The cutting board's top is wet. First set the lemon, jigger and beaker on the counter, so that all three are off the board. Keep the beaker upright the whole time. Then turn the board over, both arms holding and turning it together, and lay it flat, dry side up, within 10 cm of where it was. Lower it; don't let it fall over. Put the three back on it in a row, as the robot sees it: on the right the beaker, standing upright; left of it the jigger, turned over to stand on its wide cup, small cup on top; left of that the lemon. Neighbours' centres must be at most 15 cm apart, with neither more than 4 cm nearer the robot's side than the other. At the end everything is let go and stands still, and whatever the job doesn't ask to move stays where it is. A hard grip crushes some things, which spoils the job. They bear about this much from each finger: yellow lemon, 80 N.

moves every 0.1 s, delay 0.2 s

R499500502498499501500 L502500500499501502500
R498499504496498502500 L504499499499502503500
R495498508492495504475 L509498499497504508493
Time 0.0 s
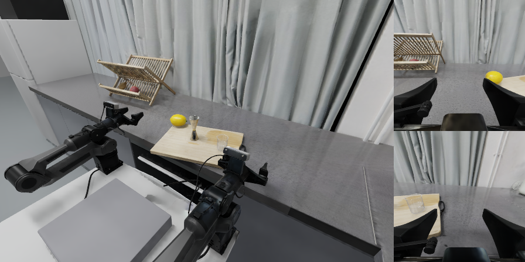C530 R548600376561509579579495439100 L423594462551497586586501449100

R493493512489493506475 L513495499496507512493
R490488517486491507487 L518489499496509516500
R489487520484489508500 L521484499497511517500
R489488524482489509500 L523483499497512518500
R488489526481488510500 L524484500496512519500
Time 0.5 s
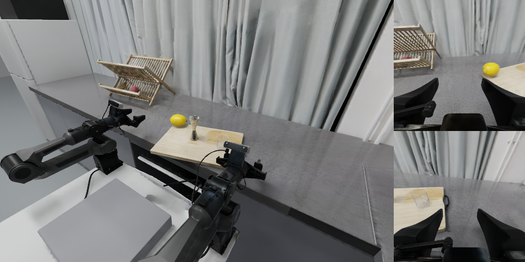C530 R546601380553526581584494447075 L427597462557512581581510442093

R487490527481488509500 L525485501496512519500
R486491528481488509500 L526486502496512519500
R483492529481488509500 L527487503496513518500
R481493529481488510500 L527488504496513518500
R478494530481488510500 L527489503496514518500
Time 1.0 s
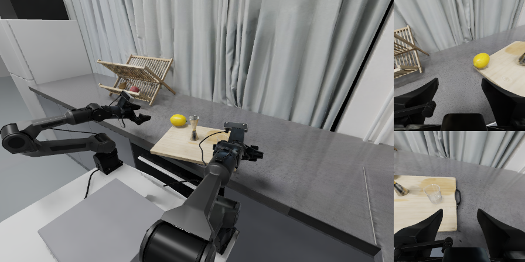C530 R541598390534554577593493464075 L436596461563536569564525428093

R477494530481488509500 L529489502495515517500
R475495527482489508500 L529490502495515516500
R475496523484490507500 L529490503495515515500
R480497515487493505500 L529491503495515515500
R485496509491496504500 L529492502494515515500
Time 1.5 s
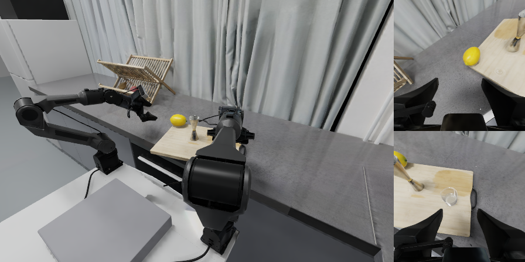C530 R532598403514577563598498481075 L447596463561559552539535415093

R490495503495498503500 L529493501494515514500
R494495499497499502500 L529493500493516514500
R497495496 L528494499493516514500
R497494495 L527493498493517514500
R497494495 L518492496495512509500
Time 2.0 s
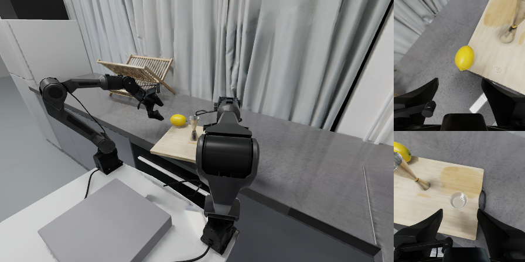C530 R528598407508583555599500486075 L458598466552578534511534407093

R497494496 L515492495496511508500
R498495497 L514491494496510507500
R498496497 L514491494496510508500
R499497498 L509490494497508505500
R499497499 L506489493497507504500
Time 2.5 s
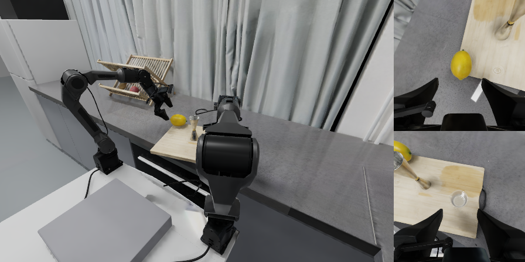C530 R528598407507584554599501487075 L466600468543588521490528404093

L505488493497507504500
L506488492497507504500
L506488492497507504500
L505488491497506504500
L503488491497506503500
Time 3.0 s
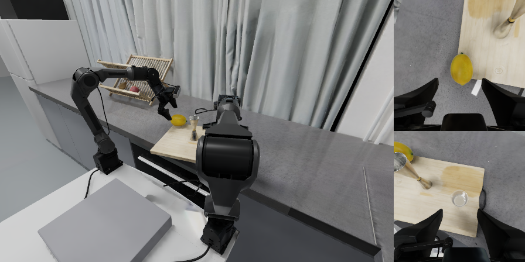C530 R528597406507584554599501487075 L470601469537592515480524405093

L500486490497504502500
L498485490498503500500
L497484489
L497484489
L497483489
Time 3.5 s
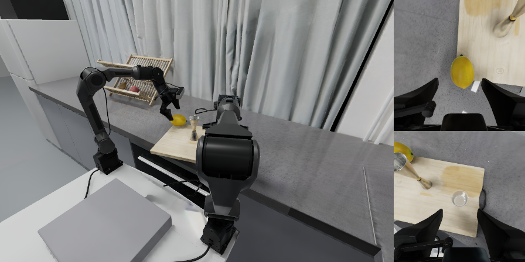C530 R528597406507584554599501487075 L472603470533594511474521406093

L497484489
L497485490
L498488492
L499493495
L500497498
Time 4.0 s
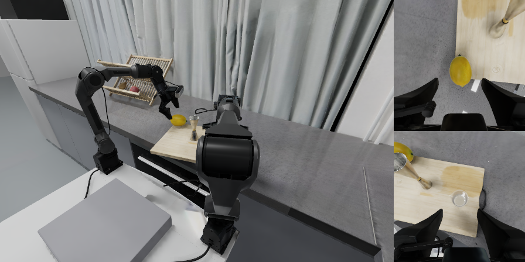C530 R528597406507584554599501487075 L471600468533594510473520406093

hold
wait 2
R501503502 L501504501500498500500
R501505505 L502507501500496500500
R502511510501500499500 L504514502500493500500
R502517515 L505521504500491500500
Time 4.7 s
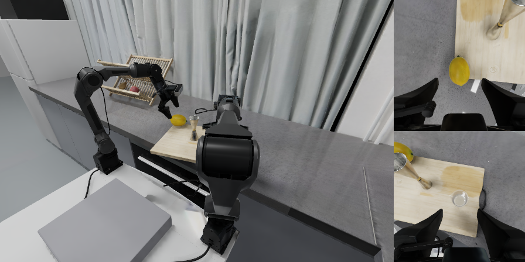C530 R528597406507584554599501487075 L471598467534594510473520406093

R502524519 L507528506501491501500
R503529519500500500500 L508533508501492501500
R504528517 L508533508501494501500
R503525515 L507531508501497501500
R503519511 L505524507
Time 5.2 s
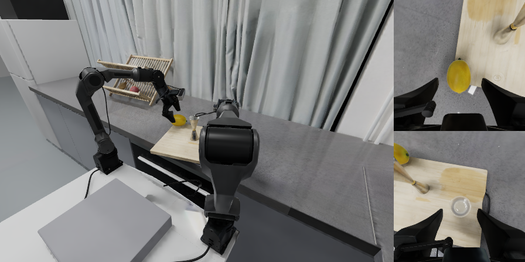C530 R528603413507583555599501486075 L474605467534593513483519403093

R502514507 L503519505
R501510503500500499460 L501513504501500501460
R500507501500500499460 L500509503501500501460
R500506500500500500474 L499507503501500501469
R501505499500500500488 L499507502501500502486
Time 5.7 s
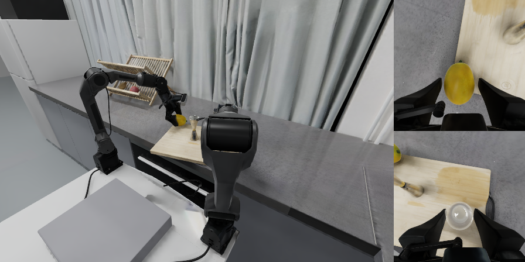C530 R529608416507583556599501486053 L476612469534593514485520403070

R501505499500500500488 L499507502501500502490
R501505499499500499488 L499507502501500501490
R501505499 L499506502501500501490
R500502498 L499502502
R501498498 L499499502
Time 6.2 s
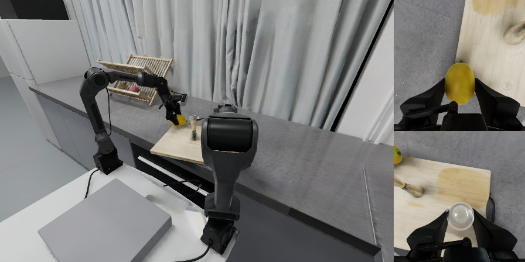C530 R529608417507582557599501486046 L476612469534593514485520403058

R501492498 L499493502
R501487498 L498488502
R500484498 L498485501
R501482500 L499482501
R501483501 L500484502
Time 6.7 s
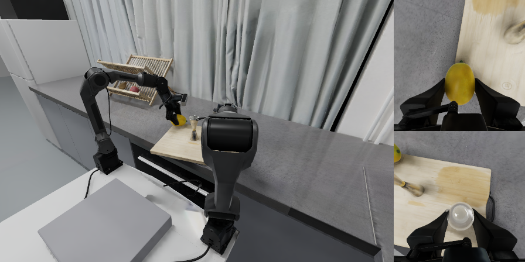C530 R528608416507584554599501486046 L476612469532594514485520403058

R501486502 L501486502
R501488502 L501488502
R501488502 L501488502
R501488502 L501488502
R501488502 L501488502
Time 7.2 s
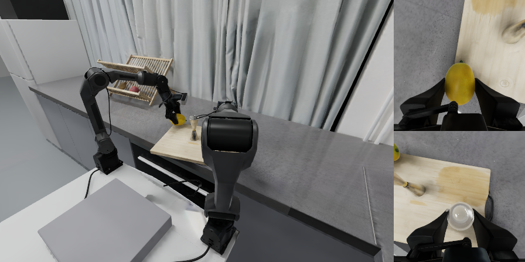C530 R528606416507584553599501486046 L475610469531594513484519403058

R501490501 L501490502
R501494501 L500493501
R500497500 L500494501
L500496501
L500498501
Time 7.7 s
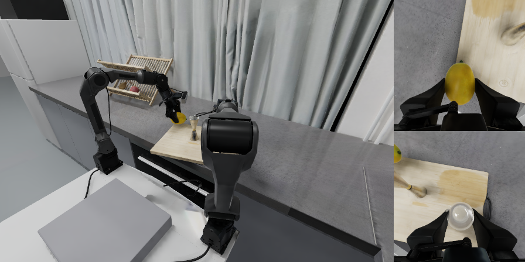C530 R529604416507583555599500486046 L476608469532594514484520403058

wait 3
R504499498501501501490 L497499504500498500490
R508498495500503501490 L493497508500496500490
R517496488500506500490 L485495519500491500490
R523496482500510501490 L479492528500487500490
R528497477499512501490 L474493533500484500490
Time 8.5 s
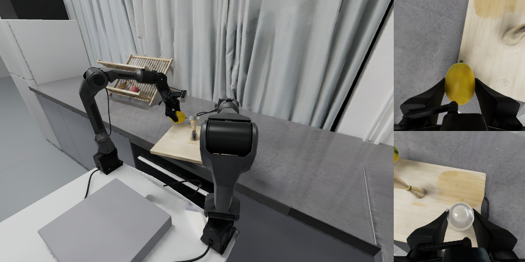C530 R530602415509583555599500484046 L475607470532594515487520403058

R528500475498513501490 L472494535500483500490
R525504476498512501490 L475495531500485500490
R524506476498512502490 L474497531500485500490
R526508475498513502490 L473499531500485500490
R524509476498513502490 L474502530499486501490
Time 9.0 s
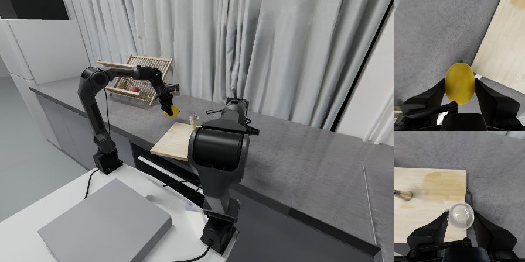C530 R541599407518582555595500468046 L465604483528593522508520402058

R523511475498513502490 L473504531499486501490
R523512475498513502490 L472507532499485501490
R523513476498513502490 L473508532499485501490
R522516476498513502490 L472511532499485501490
R522518476498513502490 L472512533500485500490
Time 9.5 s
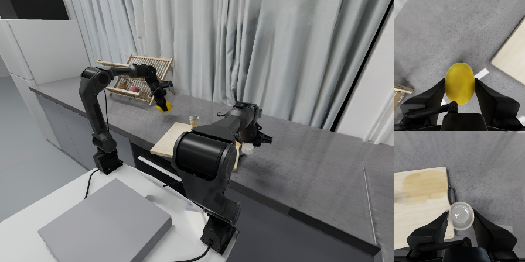C530 R552599398529582550587500451046 L453604496523593527529520406058

R521518478499512502490 L474512532500486500490
R518519482500510502490 L477515529501488500490
R515520486500508501490 L481516525501490500490
R512520489500507501490 L485516521501492500490
R508516493500505501490 L489514515501494500490
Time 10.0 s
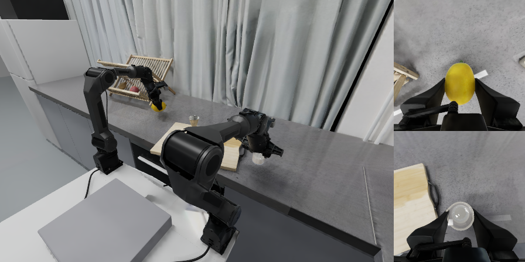C530 R561604388536583543577500436046 L442608507517594530546519414058

R506516496500504501490 L492514510501496500490
R504516497500503502490 L494515507
R503517498 L494516505
R503517498 L495516504500499501490
R502516499 L497513503
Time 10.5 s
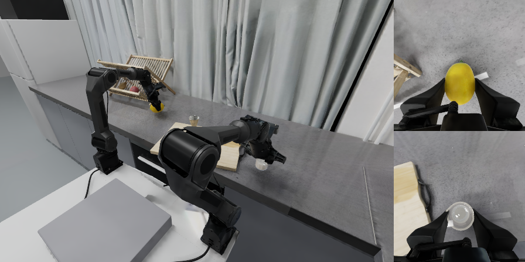C530 R563608385539582541574500432046 L439612512515593532553520417058

R501516499 L498512502
R501517500 L498513501
R501516500 L498512501
R500515500 L498511501
R500513500 L498509501
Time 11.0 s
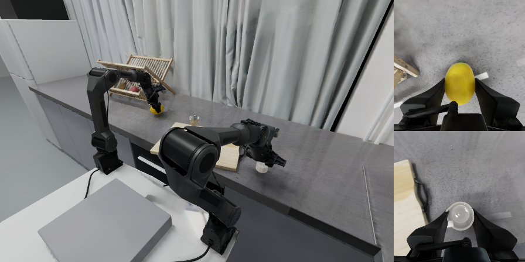C530 R564610385539582542573500432046 L438615513515593532553520418058

R500511500499501502529 L498507501500500501536
R500511500499501502529 L498507500500500501536
R500511500499501502519 L498507500500500501524
R499511500 L498507499
R499509500 L498507498
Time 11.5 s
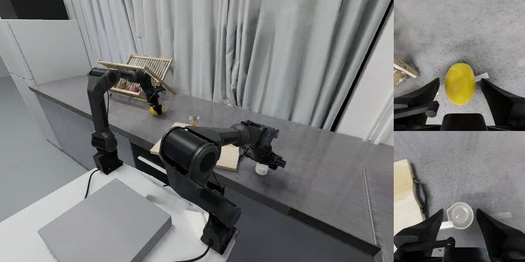C530 R564611385539582542573500432073 L438616513515593533553521418090

R499506499 L499505498
R499503500 L499504499
L500502500
hold
hold
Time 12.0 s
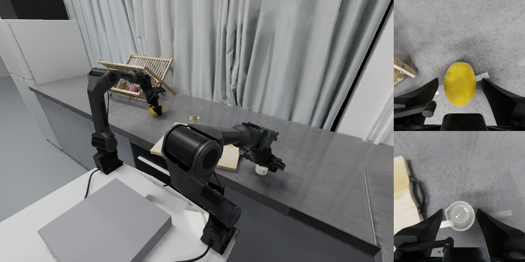C530 R564614385538583541572501431074 L438617513514593533553521418092

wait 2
R499497498 L499496498
R498494497 L499492497
R494487493 L497482493
R491479489 L495472490
R487470486 L498461484501500498500
R486465483 L500455479501500497500
R484463482501501499500 L509460472502501495460
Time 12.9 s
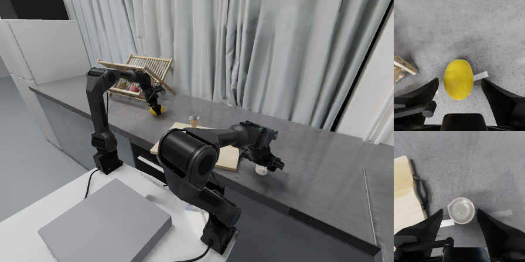C530 R562611383538583541573501431074 L437614511514594532553520418092

R484463481 L517468468503502493460
R487469484501502499500 L520478471503503493468
R489474486501503499500 L524489468502503491488
R490476487502503498500 L527495467503504489500
R490476488502503498500 L532497465504504487500
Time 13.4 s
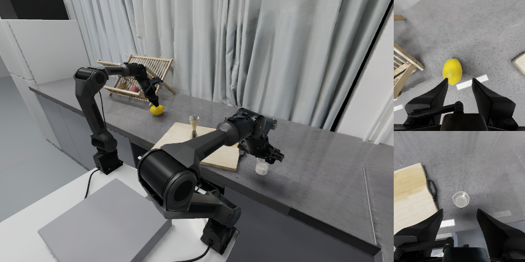C530 R556597377539582542572501431074 L440601501520591536553521418048

R493482492502502498500 L525497476503503490500
R495487494 L526499477504503490500
R497489495501502498500 L529500475504503488500
R497488495502502498500 L534502470505504486500
R499490496 L527500478504503489500
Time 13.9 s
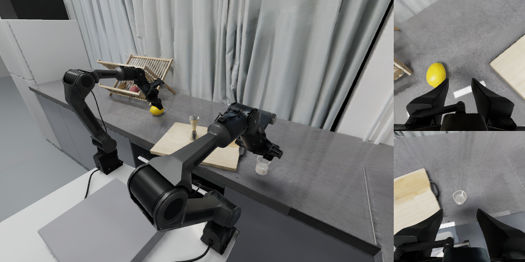C530 R553590374543579543570501428074 L449600489532586539551519416047

R500493498 L527500478504504488500
R500495499 L528501475504504486500
R500496499 L532502470505505484500
R501495499 L534502468504506482500
R501495499 L534500468505507481500
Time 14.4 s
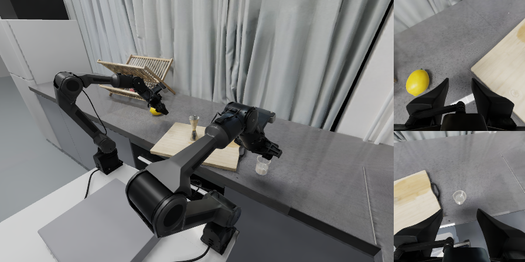C530 R552589373545578544569501427074 L459602477547578541548516414047

R501497499 L531499471505506483500
L530498470504506482500
L530498469504507481500
L525497476505507484500
L525495475505507482500
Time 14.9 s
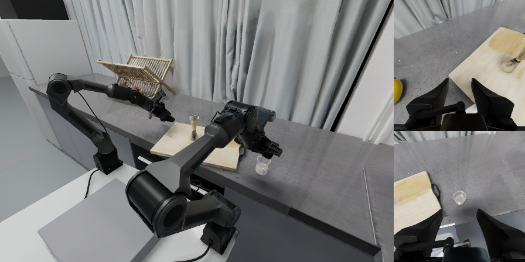C530 R552588373545577544569502427074 L469605462566565539543510410047

L527493471504508480500
L522492479503506484500
L521491478503507483500
L522493475503508483500
L519494480503507486500
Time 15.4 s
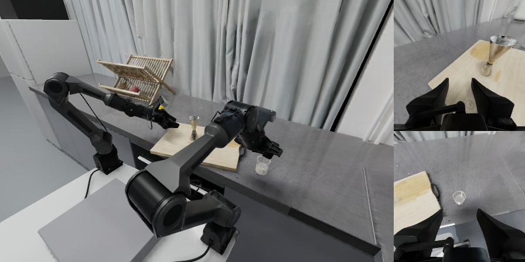C530 R552588373545577544569501427074 L477606451581549533535505406047

L518492480503507486500
L517491481503507486500
L517491480503508486500
L513491486502506489500
L512490487502505490500
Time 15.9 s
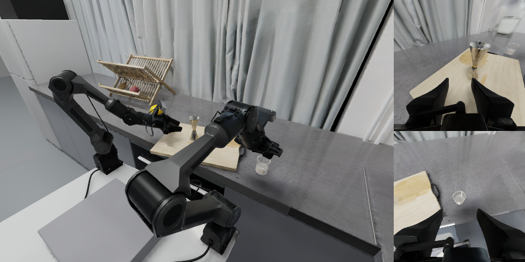C530 R552588373545577544569501427074 L482605442590535526527502404047

L511490488502505491500
L510491488502505491500
L510492490502504491500
L509492490502504491500
L509491490502504491500
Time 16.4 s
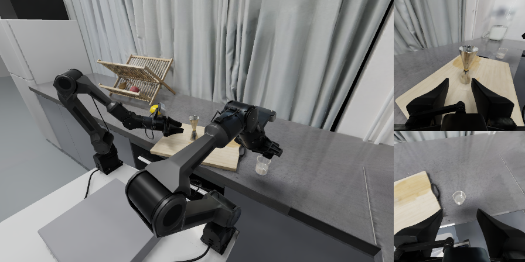C530 R552588373545577544569501427074 L484604437594527520521500402047

L509490490502504491500
L508491491502504493500
L506492494501503494500
L505493496501502495500
L505493497501501496500
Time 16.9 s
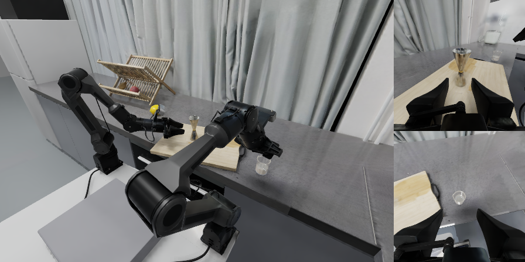C530 R552588373545577544569501427074 L486604434596522517517499402047

L505493498502501496500
L505493499502501496500
L504493500501500496500
L503494500501500497500
L502496500
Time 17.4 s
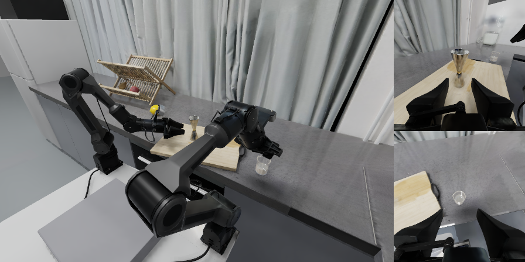C530 R552588373545577544569501427074 L487603433597520516516499401047

L502497500
L501498501
L501498501
L501498501
hold
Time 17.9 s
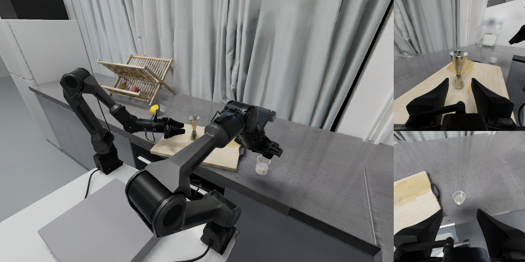C530 R552588373545577544569501427074 L487602433597518515516500401047

hold
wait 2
L503501501
L505501501
L511503503
L516504505500500499500
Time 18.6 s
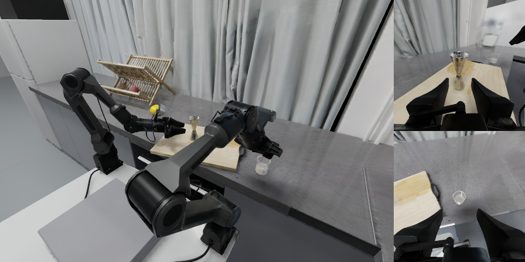C530 R552588373545577544569501427074 L488602433597518516516500401047

L520505506
L522505505501500498500
L521504504
L519502504
L513500503
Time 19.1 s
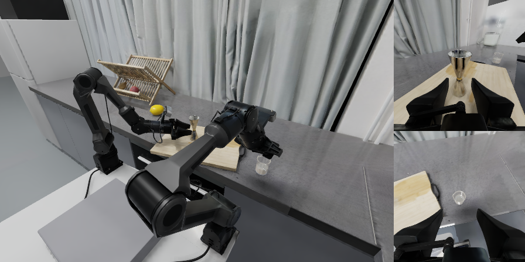C530 R552588373545577544569501427074 L495605435597518516516500401047

L509499502
L504497501500500499463
L501496501500500499463
L500495501500500498478
L499496501500500499493
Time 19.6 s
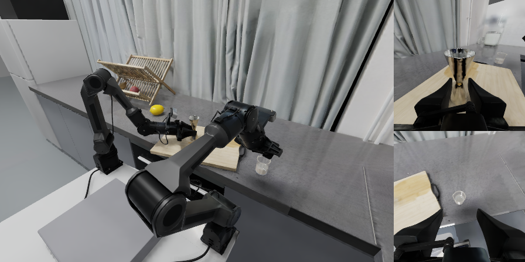C530 R552588373545577544569501427074 L500607436597518516516500401025

L499496501500500499493
L499496501500500499493
L499493500
L499490500
L499485500
L500481500
L500480500
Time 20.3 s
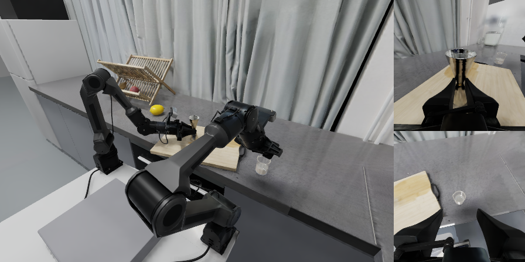C530 R552588373545577544569501427074 L500606436597518516516500401018

L500482500
L500488501
L500492501
L500494500
L500494500
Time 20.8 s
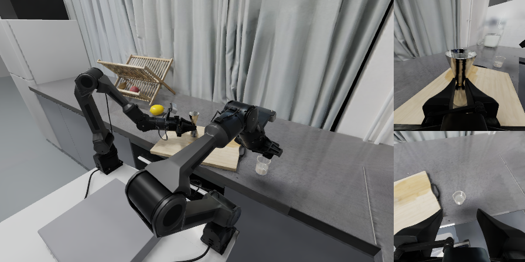C530 R552588373545577544569501427074 L500602436597518516516500401018

L500494499
L500494499
L500495500
L501497500
hold
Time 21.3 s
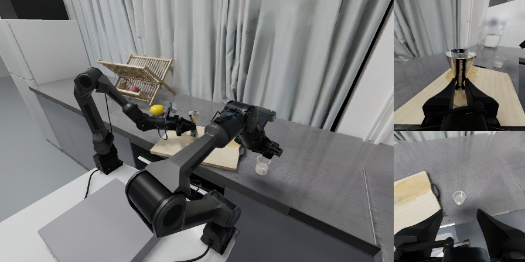C530 R552588373545577544569501427074 L500601436597517516516500401018

hold
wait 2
L499500501501499502490
L498499502502499503490
L495498505504499507490
L493497509505498510490
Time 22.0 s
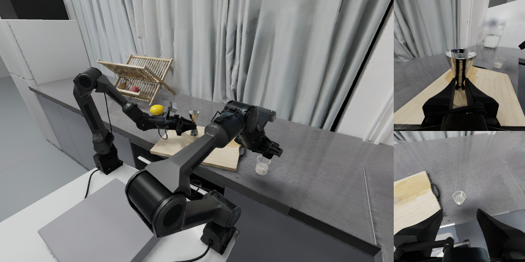C530 R552588373545577544569501427074 L500600436597518516516500401018

L489497512507497514490
L485498514508497517490
L481500516509498519490
L479503518509498521490
L477506519508499523490
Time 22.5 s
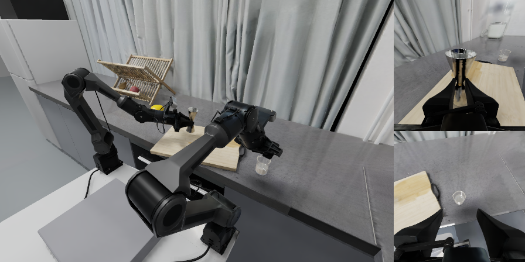C530 R552588373545577544569501427074 L496598440593531520517511402018

L475509519509500524490
L471511520507500525490
L469513521508502526490
L467515522507503527490
L466516521506503528490
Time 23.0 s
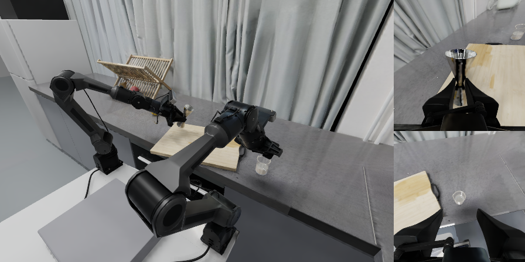C530 R552588373545577544569501427074 L486598448580554527513528405018

L464517521504503528490
L462517522503504528490
L472515515502504520490
L472517514500504520490
L469519515499504522490
